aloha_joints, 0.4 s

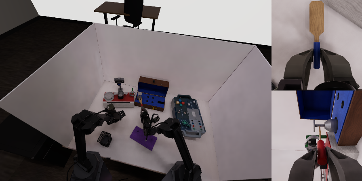R joints 43 44 31 31 -75 81, 450 -12 121, 97 24 -3, -3 -1 -100, 13. L joints -25 19 39 53 26 -111, 367 211 53, 36 21 -91, 62 -79 6, 14. Camera -66 26 987, 63 3 -78, 9 -100 3
[-0.432, 0.333, 0.678, 0.929, 0.451, -1.936, 0.20, 0.746, 0.775, 0.535, 0.540, -1.316, 1.410, 0.19]

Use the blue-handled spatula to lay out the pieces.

[-0.430, 0.411, 0.677, 1.026, 0.428, -2.033, 0.00, 0.748, 0.777, 0.539, 0.547, -1.319, 1.408, 0.00]
